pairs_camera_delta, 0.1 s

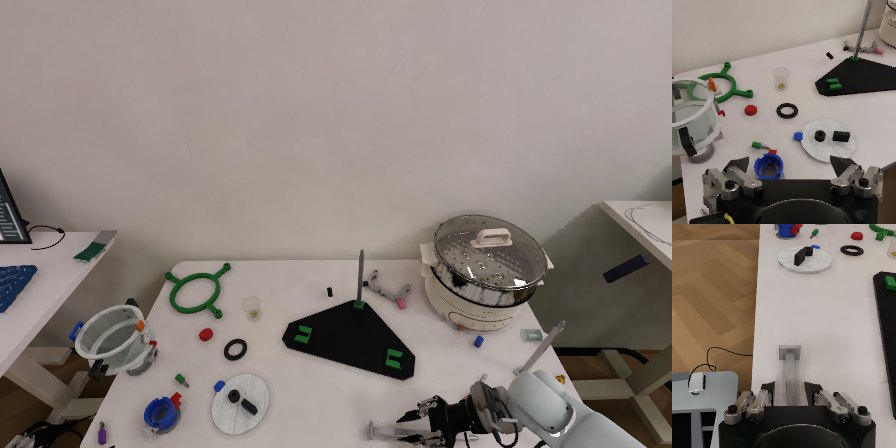R 144 454 695, -73 49 48, 6 -64 76, 34. L -409 356 531, 32 4 95, 91 26 -32, 90. Camera 833, -1 -76 -65

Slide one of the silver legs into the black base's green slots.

R: position x=-14 y=+7 z=+9 rotation rx=+0.4 ry=-0.5 rz=-0.1 grip=-1 | L: position x=+0 y=+0 z=+0 rotation rx=+0.0 ry=-0.1 rz=+0.0
